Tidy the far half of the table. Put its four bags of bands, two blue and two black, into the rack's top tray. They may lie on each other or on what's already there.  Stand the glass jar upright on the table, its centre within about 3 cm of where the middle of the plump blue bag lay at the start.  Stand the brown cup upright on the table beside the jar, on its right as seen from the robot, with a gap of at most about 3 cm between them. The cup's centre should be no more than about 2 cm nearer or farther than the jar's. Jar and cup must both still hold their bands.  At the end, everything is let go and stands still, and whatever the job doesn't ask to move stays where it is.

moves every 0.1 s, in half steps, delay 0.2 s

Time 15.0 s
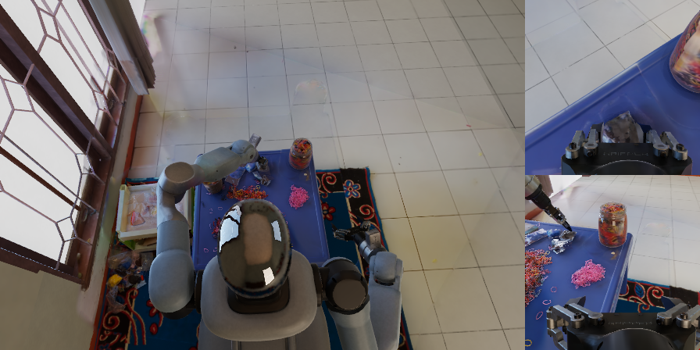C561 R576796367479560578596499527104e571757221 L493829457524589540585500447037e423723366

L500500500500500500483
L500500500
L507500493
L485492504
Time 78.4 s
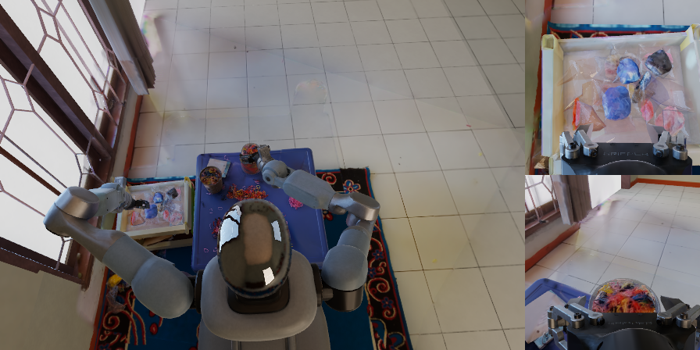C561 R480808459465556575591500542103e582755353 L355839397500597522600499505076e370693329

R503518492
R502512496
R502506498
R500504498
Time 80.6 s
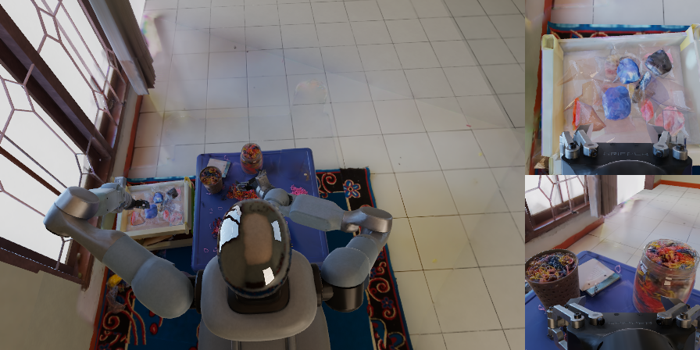C561 R473812425455555571584499554103e592760342 L355839397500597522600499505076e370693329

R445518455502490502500
R445520461502490502500e471530488
R446520467502488502500e471530488
R466514481500494502500
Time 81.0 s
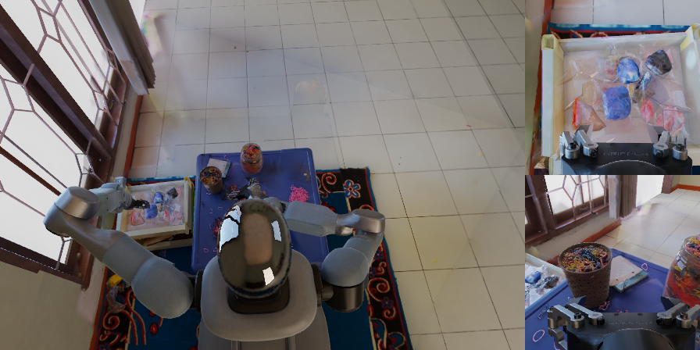C561 R460816415448552567579499562103e587764341 L355839397500597522600499505076e370693329

R472508496500496502500
R468508500502494502500
R468510500502494502500
R484506502
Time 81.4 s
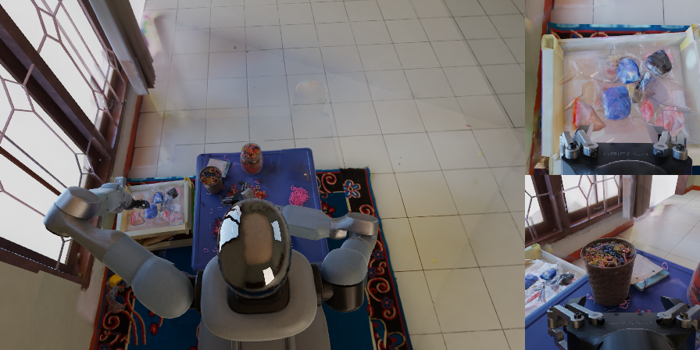C561 R454819413444552565576500565103e584767341 L355839397500597522600499505076e370693329

R487502506502498500500
R485502510502496500500
R483502508
R487502510
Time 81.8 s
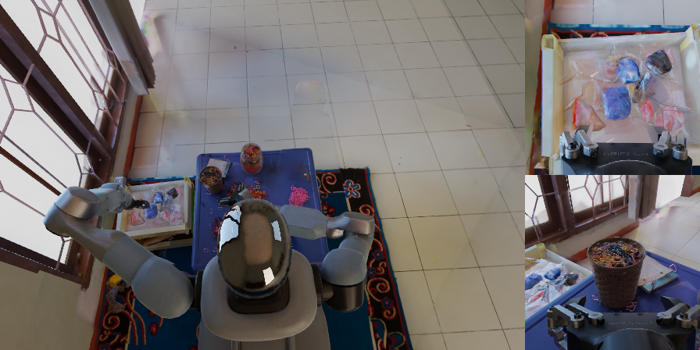C561 R451820413443551564574500567103e581767342 L355839397500597522600499505076e370693329

R489498505
R491498507502498502500
R491500509
R491502511
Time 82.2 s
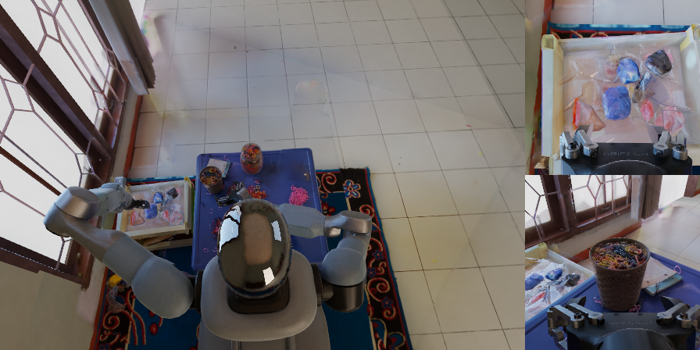C561 R449821415442551564574500568103e579767343 L355839397500597522600499505076e370693329

R489498507500498500500
R493496505
R498496504
R498496500
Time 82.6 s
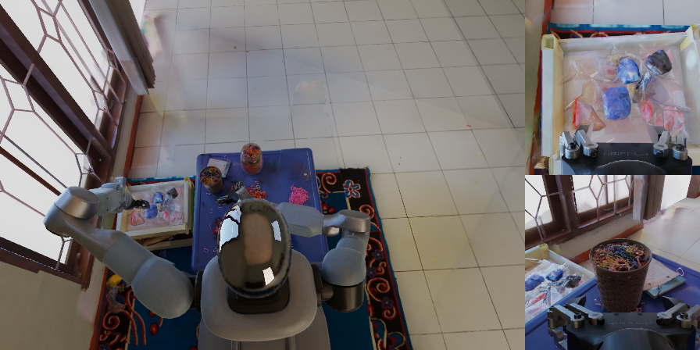C561 R448822416441551563573500568103e578767344 L355839397500597522600499505076e370693329

R498496500
R496496499
R498496500
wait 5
R480506518
R461512533500500502500
R461514539
R475516539
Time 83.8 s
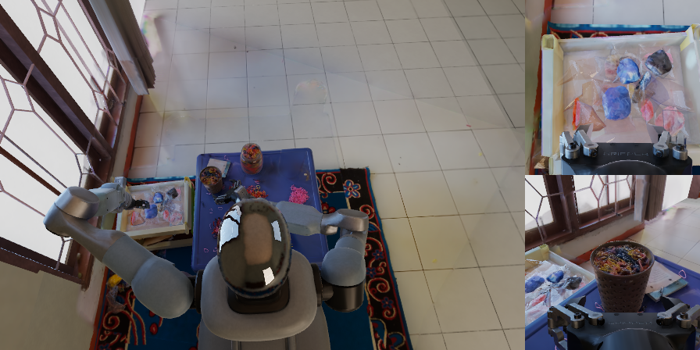C561 R443822418440550562572501569103e575767345 L355839397500597522600499505076e370693329

R477512535
R478512533
R480512532
R482510530
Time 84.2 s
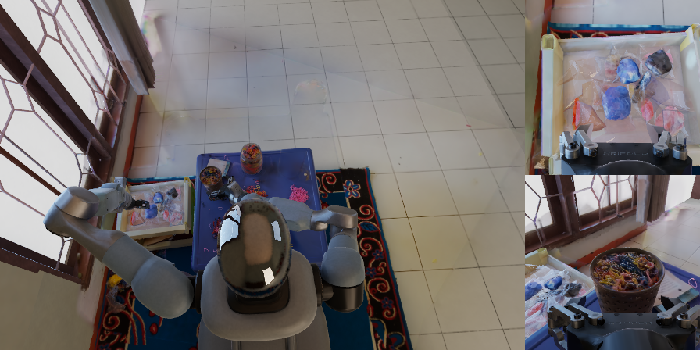C561 R437824424440550562572501569103e567768348 L355839397500597522600499505076e370693329

R487508524
R489508523
R494506515502500500472
R499502508502500500472
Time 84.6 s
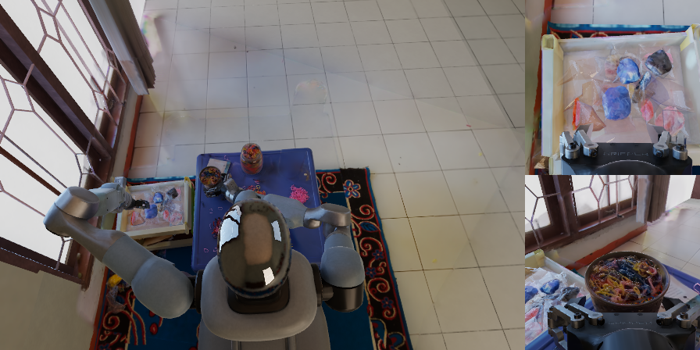C561 R434826428440550563573501569103e562768349 L355839397500597522600499505076e370693329

R502502502500500500479
R502502500500500500482
R502502500500500500482
R502502500500500500482
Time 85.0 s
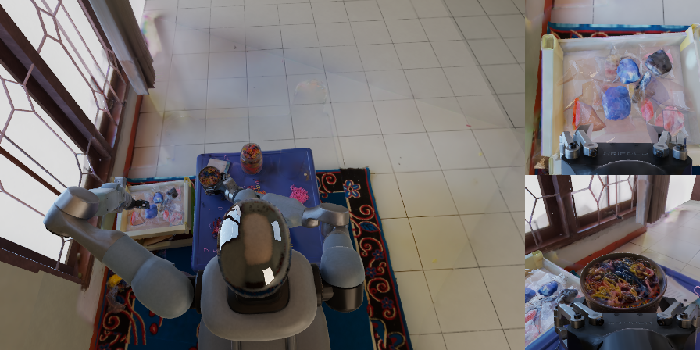C561 R433826429440550563573500569093e561767350 L355839397500597522600499505076e370693329

R502480502
R502460502
R499442504
R496438503
R496460501
R498480502e501504496
